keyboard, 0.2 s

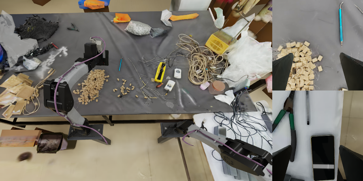R 568 780 -300, 7 80 -59, -99 -3 -16, 87. L -253 719 616, 9 60 80, 99 0 -11, 86. Camera 897, -1 89 46, 100 1 0

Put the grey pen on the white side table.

-
